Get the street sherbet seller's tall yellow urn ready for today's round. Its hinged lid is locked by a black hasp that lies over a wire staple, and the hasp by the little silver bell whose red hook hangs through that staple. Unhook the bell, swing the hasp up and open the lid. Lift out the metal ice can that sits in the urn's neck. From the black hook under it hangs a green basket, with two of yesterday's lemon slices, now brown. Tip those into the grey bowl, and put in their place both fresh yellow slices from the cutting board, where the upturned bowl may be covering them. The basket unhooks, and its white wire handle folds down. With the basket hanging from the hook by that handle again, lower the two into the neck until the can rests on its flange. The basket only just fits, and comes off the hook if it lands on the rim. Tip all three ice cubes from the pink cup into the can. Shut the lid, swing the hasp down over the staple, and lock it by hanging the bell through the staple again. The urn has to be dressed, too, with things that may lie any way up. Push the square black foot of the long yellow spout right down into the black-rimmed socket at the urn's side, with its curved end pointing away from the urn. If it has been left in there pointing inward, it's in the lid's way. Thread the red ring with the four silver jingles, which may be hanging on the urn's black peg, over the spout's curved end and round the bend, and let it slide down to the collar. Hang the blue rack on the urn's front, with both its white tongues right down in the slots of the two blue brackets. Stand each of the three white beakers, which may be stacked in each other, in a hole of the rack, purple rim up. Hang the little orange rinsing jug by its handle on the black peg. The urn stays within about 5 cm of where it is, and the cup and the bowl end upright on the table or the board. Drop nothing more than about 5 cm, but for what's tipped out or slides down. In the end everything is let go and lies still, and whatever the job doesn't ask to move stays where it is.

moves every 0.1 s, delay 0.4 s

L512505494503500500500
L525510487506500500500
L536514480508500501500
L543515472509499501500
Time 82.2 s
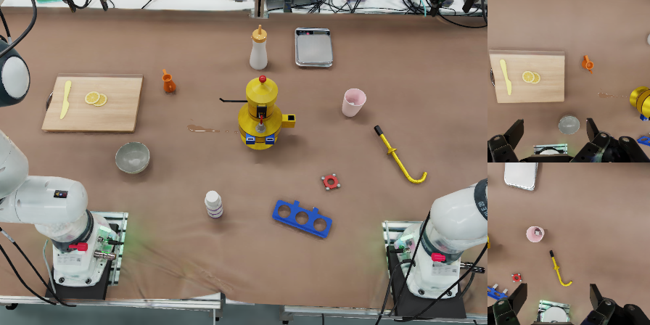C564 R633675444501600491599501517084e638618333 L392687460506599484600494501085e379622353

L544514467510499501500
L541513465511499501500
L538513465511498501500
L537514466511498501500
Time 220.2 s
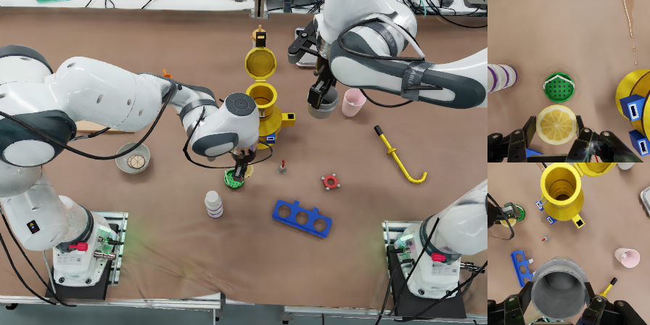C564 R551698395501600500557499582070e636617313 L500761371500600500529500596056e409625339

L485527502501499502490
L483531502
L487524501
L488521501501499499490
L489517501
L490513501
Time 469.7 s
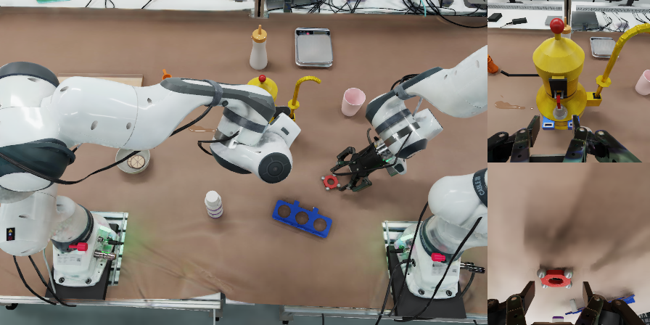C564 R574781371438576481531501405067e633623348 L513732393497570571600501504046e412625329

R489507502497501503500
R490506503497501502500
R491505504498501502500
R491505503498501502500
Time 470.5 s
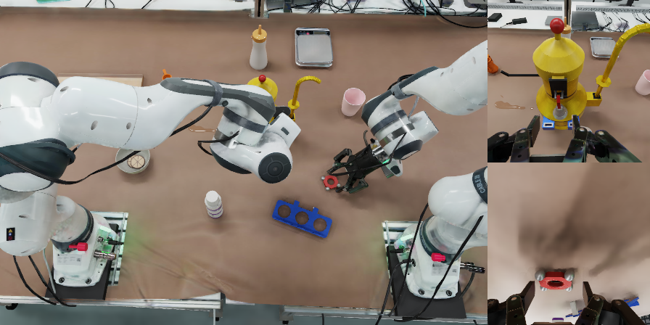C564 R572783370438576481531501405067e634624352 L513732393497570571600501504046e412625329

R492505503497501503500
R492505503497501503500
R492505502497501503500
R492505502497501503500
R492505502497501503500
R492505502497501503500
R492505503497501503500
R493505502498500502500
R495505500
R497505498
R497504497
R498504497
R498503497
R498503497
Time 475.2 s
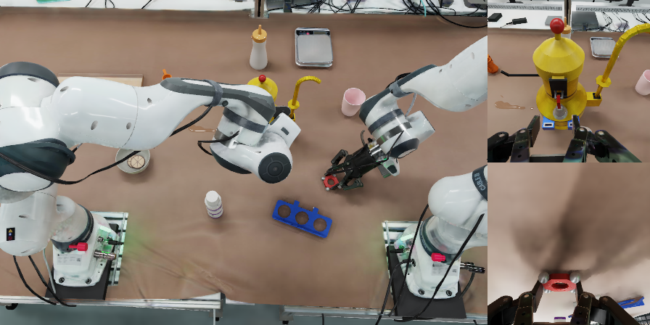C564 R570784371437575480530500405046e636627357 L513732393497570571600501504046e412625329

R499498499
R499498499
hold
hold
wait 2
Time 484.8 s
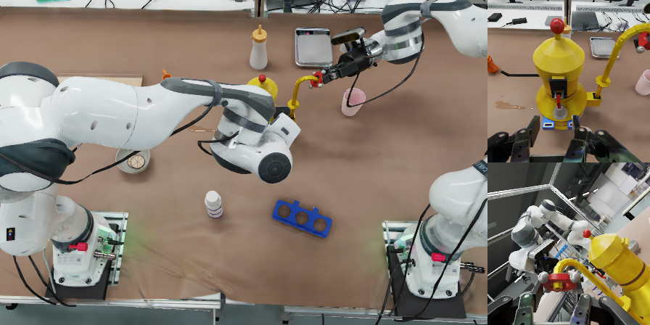C564 R552714422421488440453575548046e656650381 L513732393497570571600501504046e412625329

R501501490505500468490
R502504491505500468490
R504505492505499468490
R504506493504499468490
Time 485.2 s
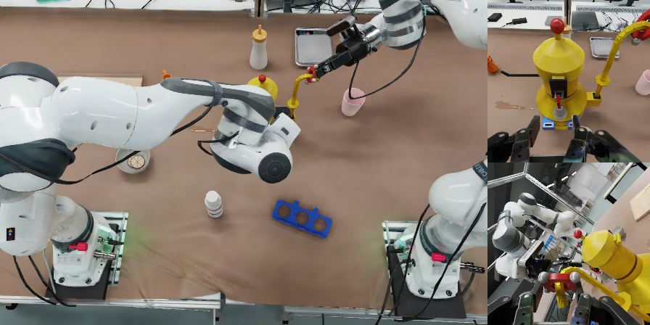C564 R547711422420507440472583548046e650642375 L513732393497570571600501504046e412625329

R504505496504500468490
R503504499505500469490
R503504501505500469490
R503504501505500469490
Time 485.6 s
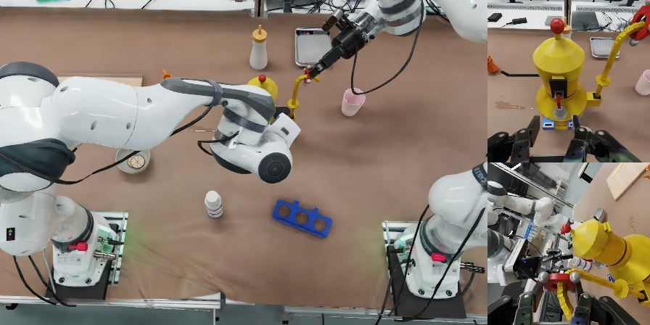C564 R544710421426530440495587549046e644635368 L513732393497570571600501504046e412625329

R504504502505500469490
R504504503505500470490
R504504504505500470490
R505504504505500470490
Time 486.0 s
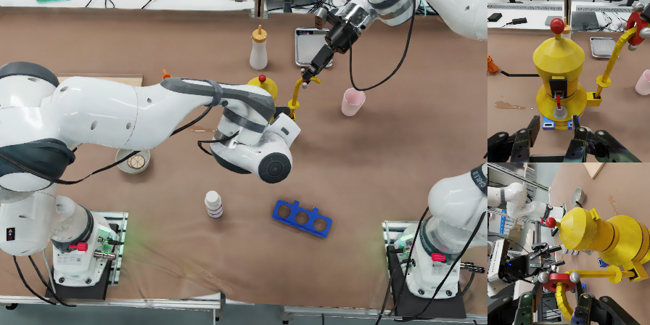C564 R542711419438550439519585549046e638632365 L513732393497570571600501504046e412625329

R505504504504500471490
R505504505503500471490
R504506506502500471490
R505506508501500479490
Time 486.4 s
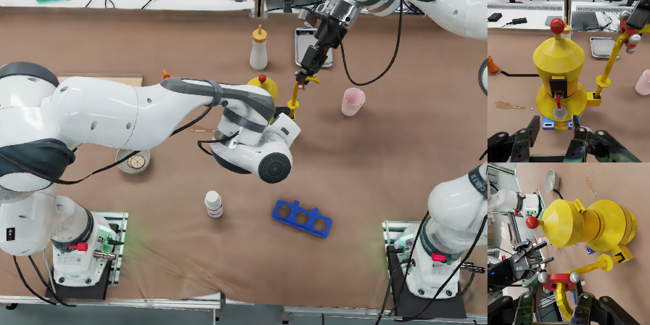C564 R540713419455567441542575552046e633631364 L513732393497570571600501504046e412625329

R505505509500500487490
R508504510499500493490
R512502510499500495490
R512501509500500496490
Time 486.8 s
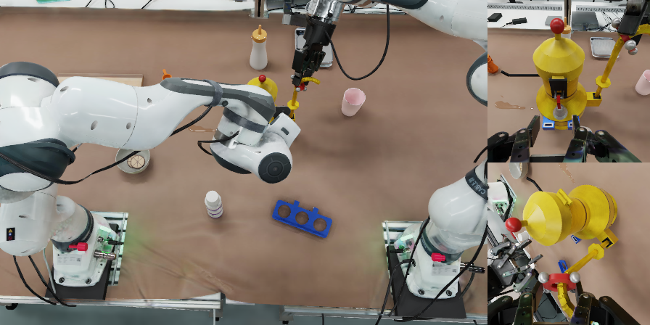C564 R539714418475578443560559554046e627633365 L513732393497570571600501504046e412625329

R511500507501500496490
R510499506501500496490
R510499505501500496490
R510499505501500496490
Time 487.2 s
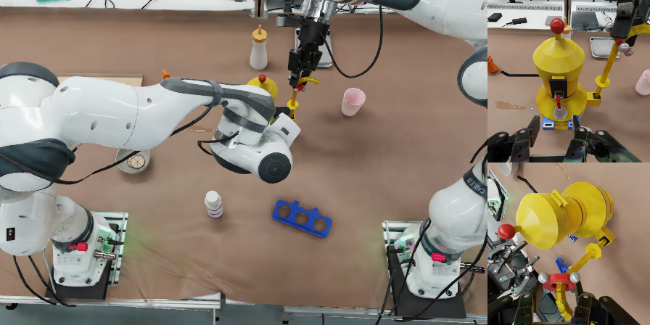C564 R538715418478578442563557553046e625635368 L513732393497570571600501504046e412625329

R510500505501500496490
R510500505501500496490
R510500505501500496490
R510500505501500496490
R510500505501500496490
R509499504501500496490
R506499503
R503499501
hold
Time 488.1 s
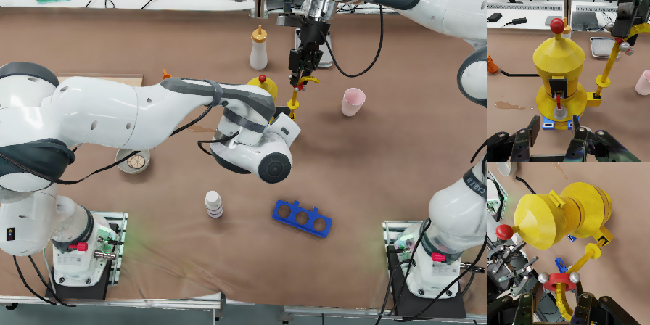C564 R539715419479579442564556553046e625635368 L513732393497570571600501504046e412625329

hold
hold
R501500500500499499519 L485498500497500500500
R500500500500499499519 L470495499495500500500
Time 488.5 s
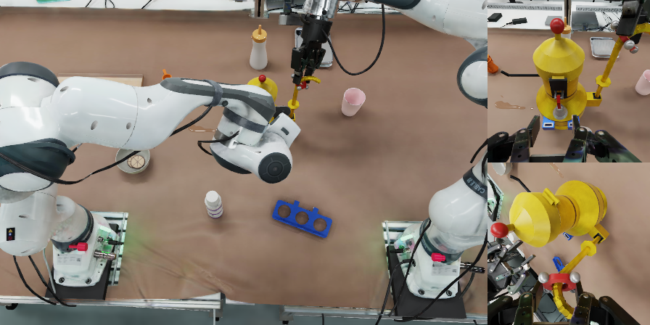C564 R541715420480579442565555553046e625635368 L513732393497570571600501504046e412625329

R500500500500500500519 L457492499493500500500
R499500501500500500512 L461492499493501499500
R500501501 L459492499492501499500
L457493498491502499500
L453494497490502499500
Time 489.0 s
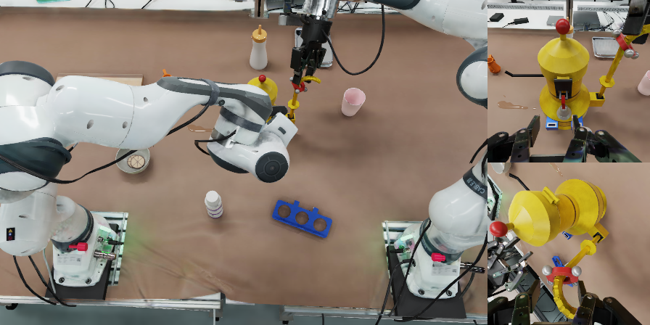C564 R541715420481580442565554553059e625636368 L510732393496571571600501505046e409624329

L463495498491502499500
L462494498491502499500
L460492498491502499500
L456492498491502498500
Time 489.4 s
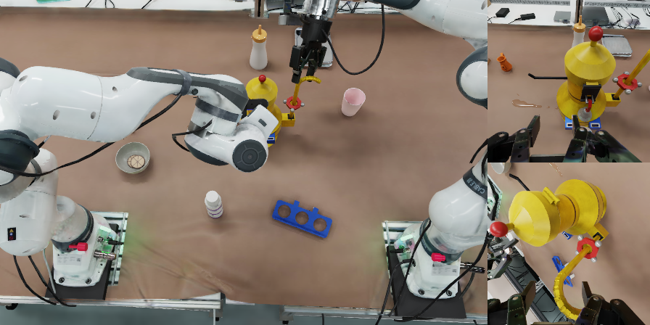C564 R541715420481580442565554553065e625636368 L498729393495574567600501506046e398620329

L465493498492502498500
R501493506 L463492498492502498500
R503486511 L461491497492502498500
R504479516 L457490498491502498500
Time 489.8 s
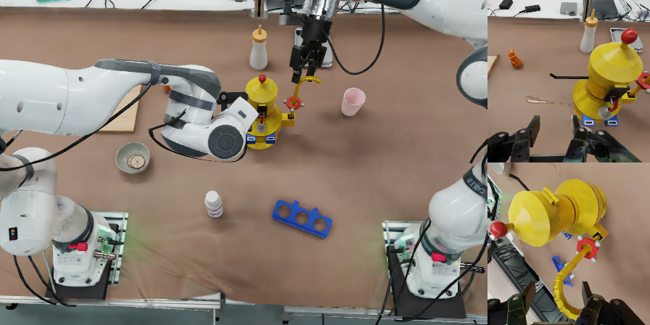C564 R541715420481580442565554553065e625636368 L486727394495578562600502506046e386617328

R503481514 L466491498492502498500
R502480515 L463490499492502497500
R501480515 L461489499492502497500
R501478517 L456488499492501498500
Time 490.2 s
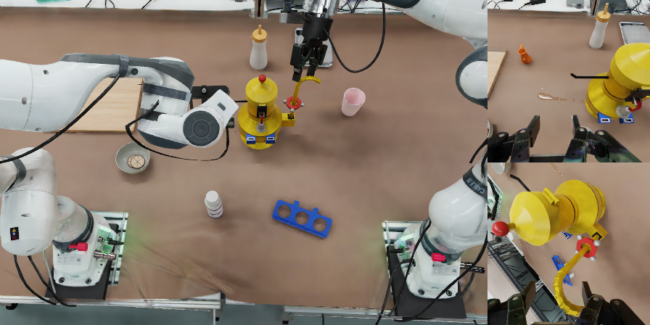C564 R542713421482580442565554554065e625636369 L474725394495582557600502505046e374617327

R500482514 L464489499494501498500
R493488498503499500500 L462487499494501498500
R486493482506497499500 L459487498493501498500
R481495468508496498500 L454486499492501498500
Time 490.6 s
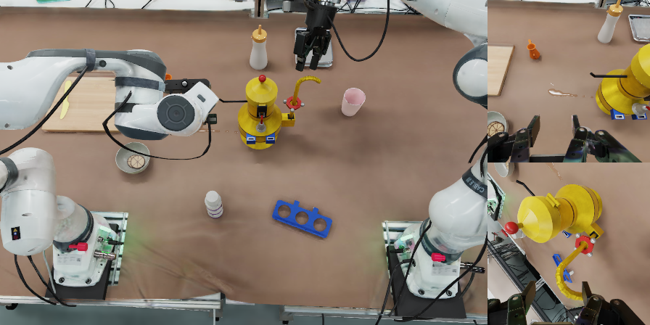C564 R544706425482580443565554554065e625638370 L463724394496586551600502505046e361618325

R484495470508497498500 L463487500493501498500
R487498464510497497500 L462486499493501497500
R490501461511497497500 L460486498493501498500
R489504456512497497500 L455486499493501498500
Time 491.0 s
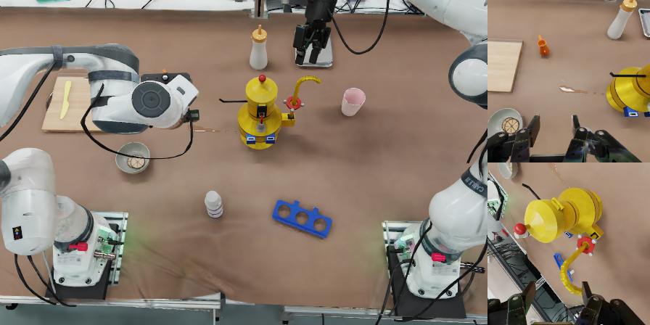C564 R542703426482580443564553555065e623639371 L451722394496589545600502505046e349621322

R494505463511498497500 L464487500494501497500
R494506461511498497500 L462487500494501497500
R493506460512498497500 L460486499494501497500
R491507457512498497500 L455485499493501497500
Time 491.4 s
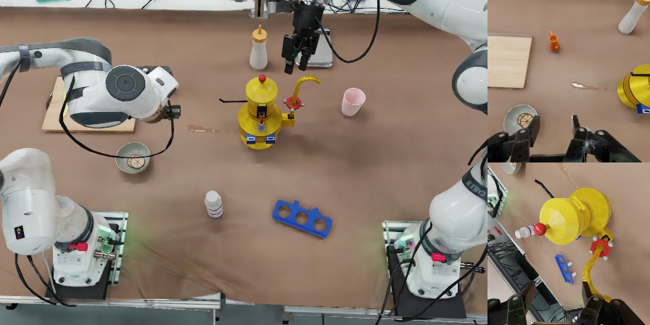C564 R534702417486584447563549561065e621634365 L439720394496592539600503505046e337627319

R495507464511498498500 L464486499495501497500
R495507463511498497500 L463486499494501496500
R494508463512498497500 L461486499494501496500
R491508459513498497500 L455485499493501497500
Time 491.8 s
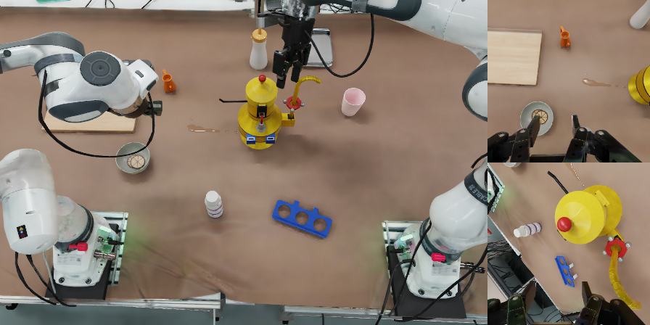C564 R528702406490588454561543567065e620629357 L427718394495594533600503505046e327634314

R494508467511498498500 L464486500495501497500
R497511465512498498500 L478488500497501496500
R499514465513498498500 L490490500499501497500e491513492
R499517461514497497500 L497492500e495507498
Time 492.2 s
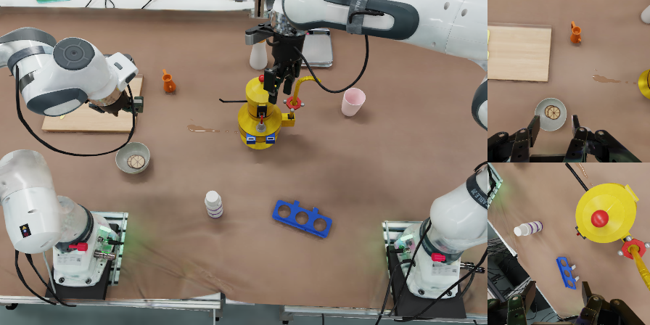C564 R522703396493591460560536572065e619625349 L416715394496596527600503504046e320641308

R503515469512498497500 L499494500
R511522471512498498500 L500493501
R518529475513498498500 L500493502
R523536475514498498500 L500493502
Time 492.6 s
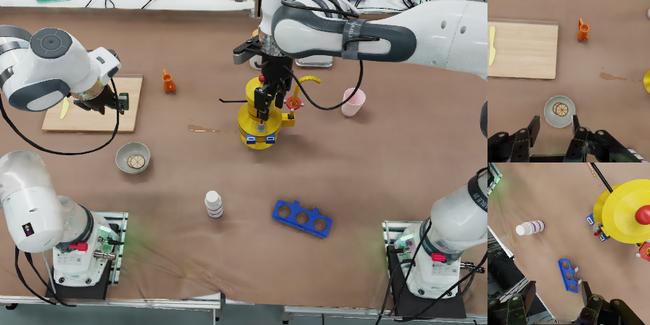C564 R517705385496594467557529577065e618623342 L409714394498597524600501504046e316647303

R523531480512498498500 L500493502
R525532479513498498475 L500493502
R526533480513498498475 L500492502
R527538478514498498475 L500492502
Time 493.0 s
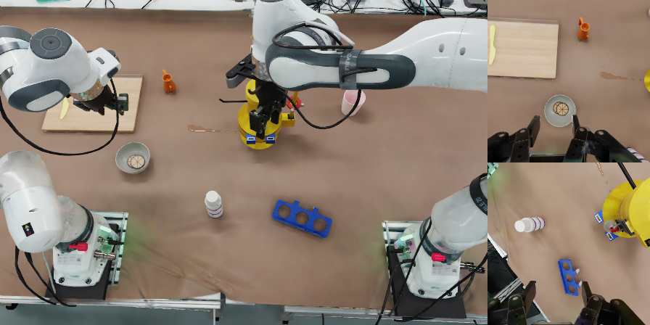C564 R515710375499597475555522581065e618621335 L408714394497597523600502504046e316647303

R525532483513498498489 L500492502e494505504
R526532482513498498490 L500492502e494505505
R526533482514498498490 L500492503
R527536480514498498490 L500492504
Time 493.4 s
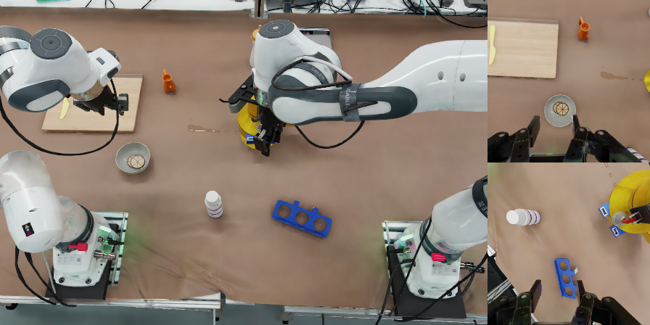C564 R518719367502598482552515584045e620619328 L408714394497597523600502504046e316647303

R525530486513499498500 L499491505
R526531485513499498500 L498491505
R527532486514498498500 L498491505
R527536483515498498500 L498491505
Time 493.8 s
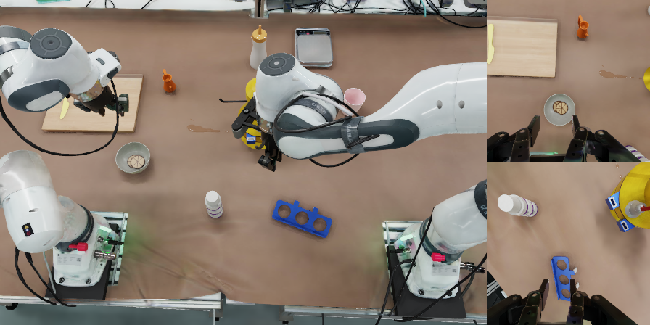C564 R521728359504599489549507587030e621619321 L409714393498597523600501503046e315647304

R525530488513498499500e509499476 L498491505
R526531487513498499500e509499478 L498491505
R526532487513498499500 L498492505e494505506
R526535485514498499500 L498494504e494505506
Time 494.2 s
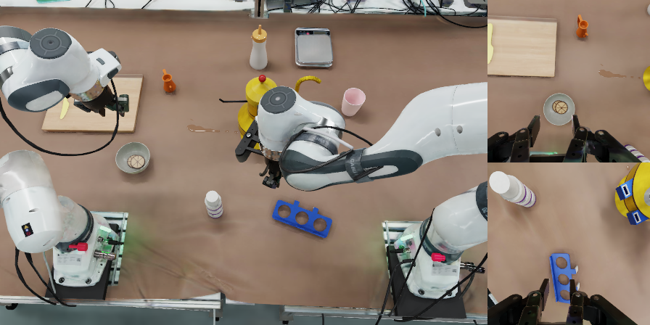C564 R524736351507600497546499589030e621618317 L409714393498597522600501503046e315648304

R523529489511498499500 L500497503
R522531486510498499500 L501499502
R522534485510497499500
R521538482510497499500 L499499502
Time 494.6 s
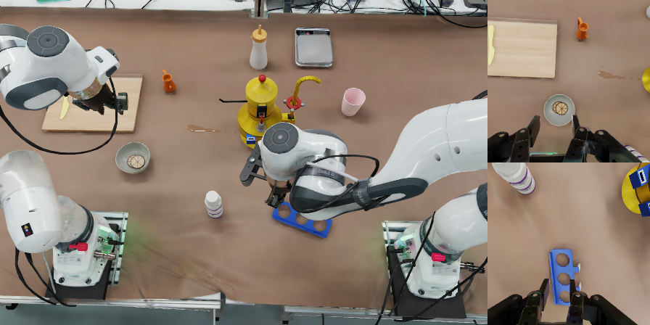C564 R528745344509599507543490590030e621618315 L408713394499597523600501503046e315648305

R519535482507497499500 L499499502
R517534482505498499500
R515531486503499499500
R514529487502499500500
